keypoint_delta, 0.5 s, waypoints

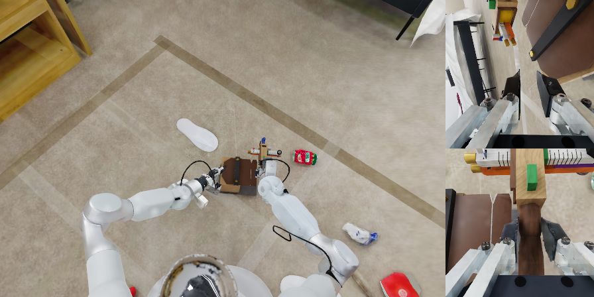R 221 1367 541, 4 79 61, 100 1 -9, 24. L 33 1328 524, 65 43 63, -35 90 -26, 19. Camera 1531, 2 90 43, 100 -2 0

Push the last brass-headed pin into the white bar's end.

R499523504525502496477501500 L500500500502496501499504499
